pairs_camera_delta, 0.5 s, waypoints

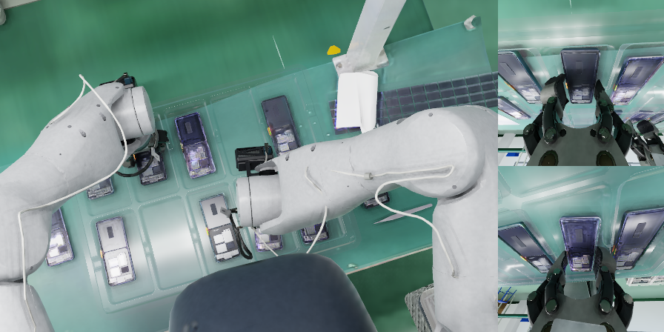R 34 100 1188, 0 19 98, 99 -10 2, 50. L -200 -31 1211, 0 19 98, 97 -25 4, 50. Camera 1202, 0 -18 -98

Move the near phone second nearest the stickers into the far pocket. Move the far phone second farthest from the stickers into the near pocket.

R: position x=-1 y=-10 z=-36 rotation rx=-0.2 ry=+0.1 rz=+0.1 grip=-15 | L: position x=+0 y=+0 z=-37 rotation rx=-0.1 ry=-0.1 rz=+0.0 grip=-13
